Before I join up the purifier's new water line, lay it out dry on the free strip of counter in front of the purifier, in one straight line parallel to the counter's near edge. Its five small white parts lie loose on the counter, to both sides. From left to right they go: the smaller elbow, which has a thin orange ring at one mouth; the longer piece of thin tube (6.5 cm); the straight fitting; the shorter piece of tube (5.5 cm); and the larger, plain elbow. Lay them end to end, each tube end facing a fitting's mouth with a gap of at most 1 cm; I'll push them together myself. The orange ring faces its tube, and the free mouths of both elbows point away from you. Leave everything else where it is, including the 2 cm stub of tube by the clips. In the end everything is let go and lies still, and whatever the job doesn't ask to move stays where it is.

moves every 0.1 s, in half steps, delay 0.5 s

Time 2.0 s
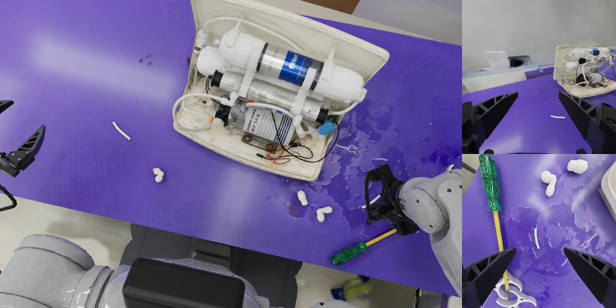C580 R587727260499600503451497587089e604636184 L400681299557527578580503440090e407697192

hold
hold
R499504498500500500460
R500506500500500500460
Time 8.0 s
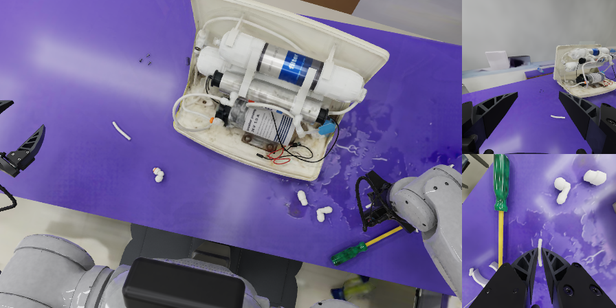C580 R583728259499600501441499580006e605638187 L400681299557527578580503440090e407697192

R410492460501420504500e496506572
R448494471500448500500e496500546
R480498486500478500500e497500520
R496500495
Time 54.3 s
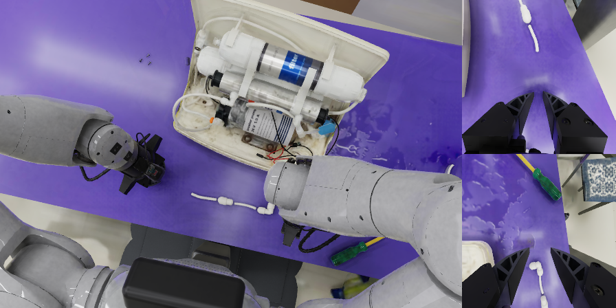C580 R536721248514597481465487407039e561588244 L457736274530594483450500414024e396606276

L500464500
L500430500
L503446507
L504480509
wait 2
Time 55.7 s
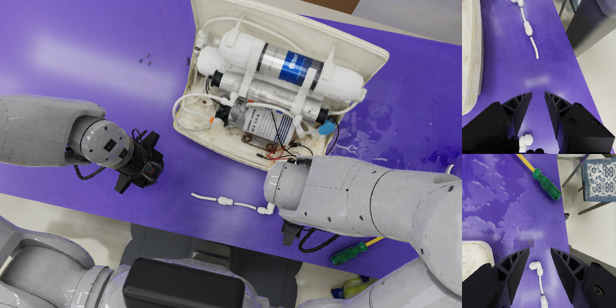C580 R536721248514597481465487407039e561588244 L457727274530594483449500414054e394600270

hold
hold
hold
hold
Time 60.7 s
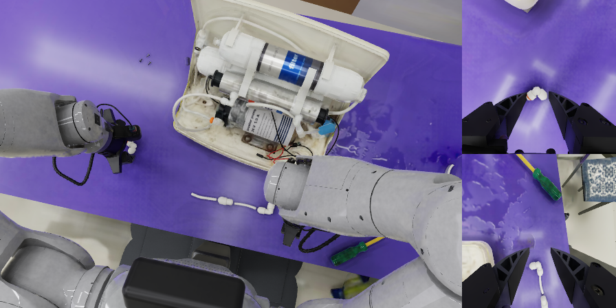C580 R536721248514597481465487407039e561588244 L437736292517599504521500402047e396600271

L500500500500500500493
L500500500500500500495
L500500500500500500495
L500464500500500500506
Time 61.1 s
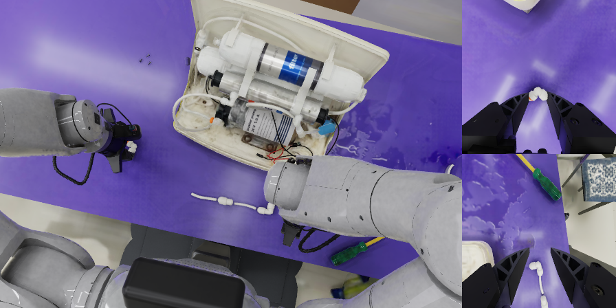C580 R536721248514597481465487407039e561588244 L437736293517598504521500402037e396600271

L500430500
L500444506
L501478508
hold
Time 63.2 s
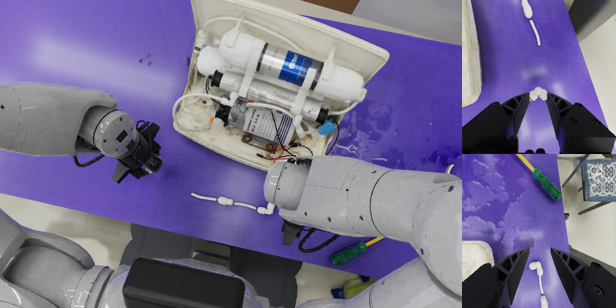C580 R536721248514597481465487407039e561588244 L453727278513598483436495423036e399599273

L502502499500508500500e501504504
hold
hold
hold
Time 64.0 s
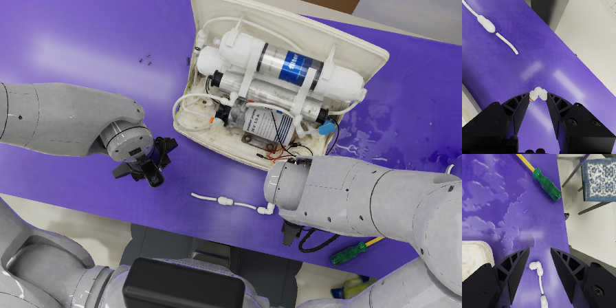C580 R536721249514597481465487407039e561588244 L455727276504598483414494449036e401603277

L536500476498564490500e532506522
L539502468496580491500e540510525
L538502464497590493500e546514530
L533502464498596494500e550516530
L526502468499596498500e550518530
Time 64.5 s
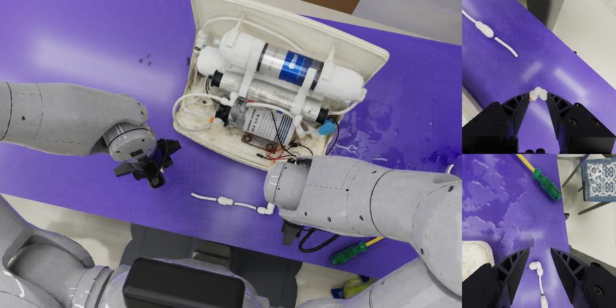C580 R536721248514597481465487407039e561588244 L458727275504598482407497464036e404603279

L522502474502594499500e549522528
L521504483502586499500e545522523
L519502488503572501500e539520519
L518502495504554500500e531516514
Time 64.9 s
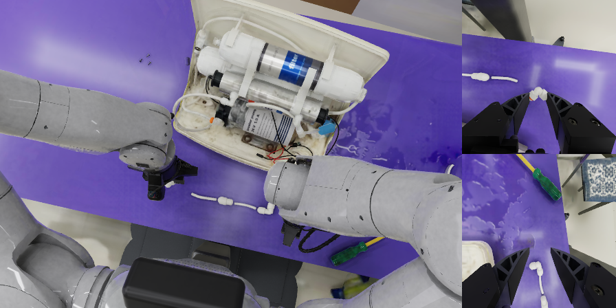C580 R536721248514597481465487407039e561588244 L464727270498598480402502518036e410605283

L514500497502532499500e520510507
L505500496500512500500e508506503
hold
hold
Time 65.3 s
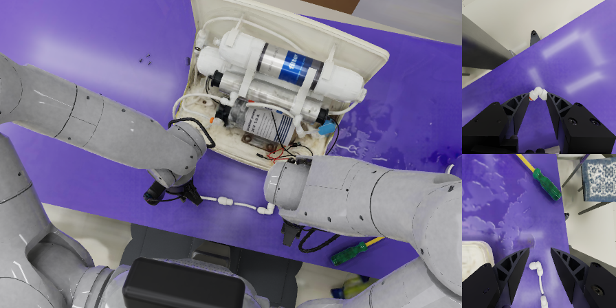C580 R536721248514597481465487407039e561588244 L468727266486598488438501578036e420609288

hold
hold
L503512501500500500490
L506524504
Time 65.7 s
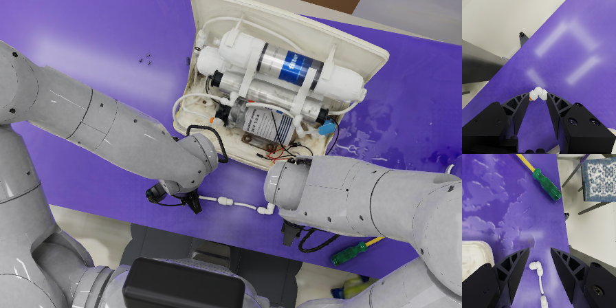C580 R536721248514597481465487407039e561588244 L470727266485598491449500586036e423610289

L506526504500500500504
L502524499
L499524498
L497526499
L497516499
L499510496
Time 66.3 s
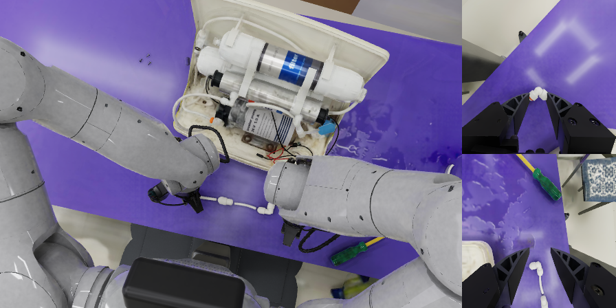C580 R536721249514597481465487407039e561588244 L471730267485599492450500586036e424613290

L499510498e515496501
L498508501e515492499
L497502503
hold
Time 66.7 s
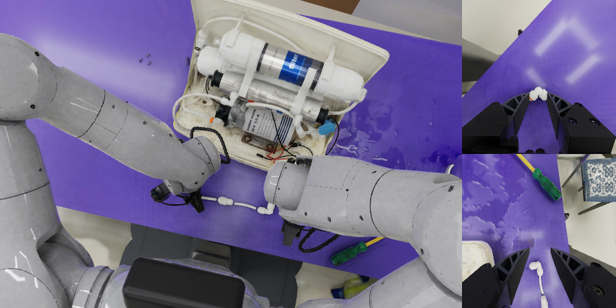C580 R536721248514597481465487407039e561588244 L471734267485599492450500586036e426616292

hold
L501502502500498500514
L501502502500498500510
L500500500500500500506
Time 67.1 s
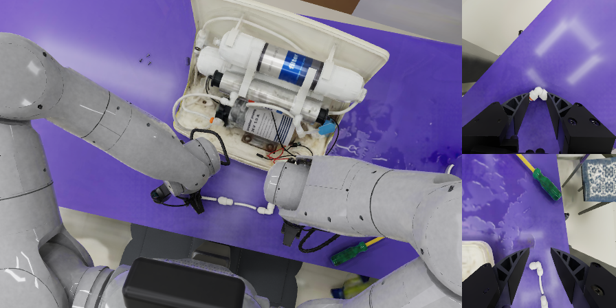C580 R536721249514597481465487407039e561588244 L471736266485598491450500586036e427616292

hold
hold
hold
L498466501
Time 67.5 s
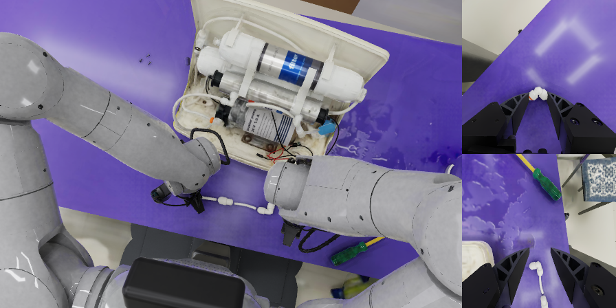C580 R536721249514597481465487407039e561588244 L471736266485599491449500586042e427615292

L500432500
L505448507
L504480509
hold
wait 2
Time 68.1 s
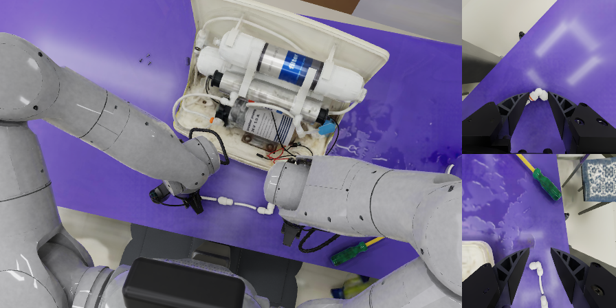C580 R536721249514597481465487407039e561588244 L470730265485598490449501586046e426612291

L466490528500490506500e475486490
L404470567499472515500e424466465
L392464571501464515500e408464456
L446478542502478506500e446482471
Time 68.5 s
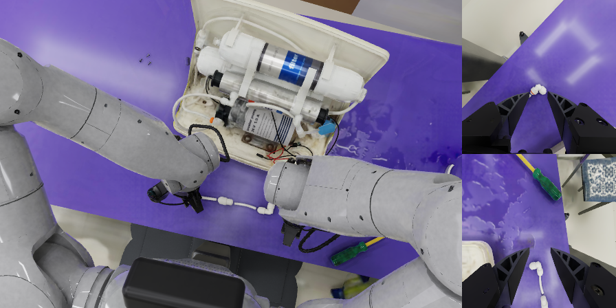C580 R536721249514597481465487407039e561588244 L471727266485598491449500586046e423608288

L488494513502494499500
hold
hold
hold
hold
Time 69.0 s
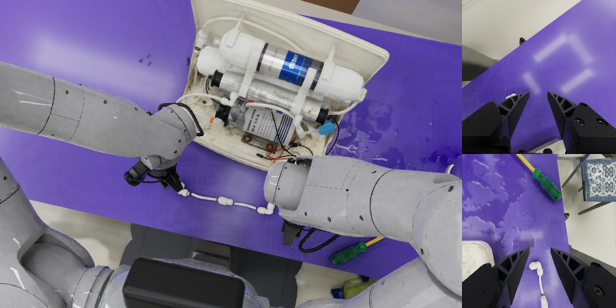C580 R536721249514597481465487407039e561588244 L455722276479597487436496577046e413604283

hold
hold
hold
hold
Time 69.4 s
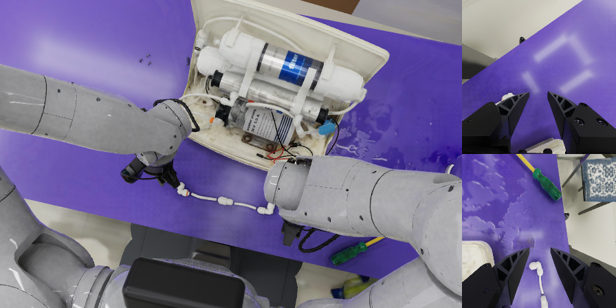C580 R536721249514597481465487407039e561588244 L455722276479597488436496577046e411604283

hold
hold
hold
hold
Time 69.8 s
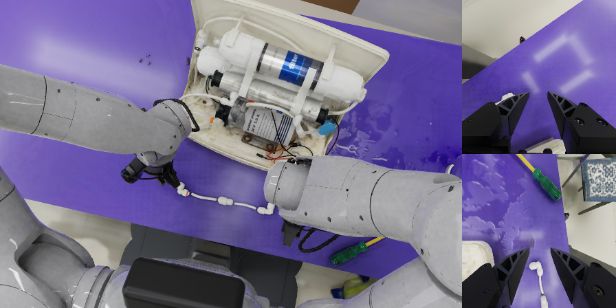C580 R536721249514597481465487407039e561588244 L455722276479597488436496577046e411604283

hold
hold
hold
hold
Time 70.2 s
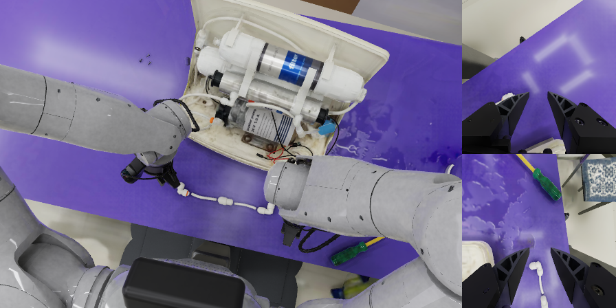C580 R536721249514597481465487407039e561588244 L455722276479597488436496577046e411604283

done
